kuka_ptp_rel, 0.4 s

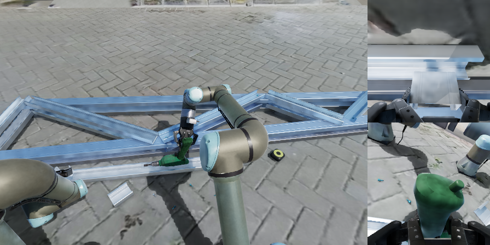R joints 101 -46 57 -53 -73 -11, 507 6 162, -76 16 -63, -8 94 34, 42. L joints 123 -66 133 -200 -110 21, 453 648 82, 71 7 -70, -9 100 1, 75. Camera -112 15 985, 71 -1 -71, -3 -100 -1

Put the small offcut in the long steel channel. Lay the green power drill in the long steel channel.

R: PTP_REL {A1 0.13, A2 1.01, A3 2.78, A4 -3.81, A5 0.09, A6 0.09}
R: GRIP(2.8)
L: PTP_REL {A1 0.27, A2 5.63, A3 -0.18, A4 -4.98, A5 -0.25, A6 0.14}
L: GRIP(87.6)
